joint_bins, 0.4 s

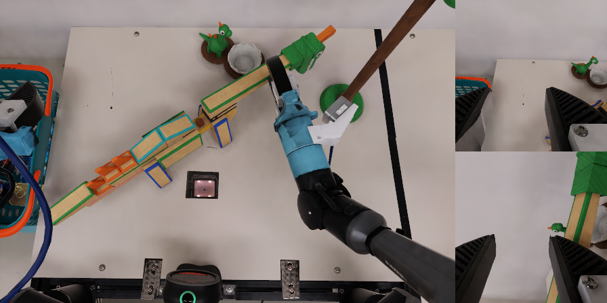R joints 33 92 -33 23 -54 66, 408 -99 190, 96 27 -5, 1 -20 -98, 50. L joints -21 53 -68 19 55 -22, 290 257 335, 84 -1 -53, 1 -100 3, 51. Camera 117 -22 690, 28 1 -96, 1 -100 0

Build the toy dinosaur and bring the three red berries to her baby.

107 132 135 90 133 163 136 128 126 127 127 129 128 141
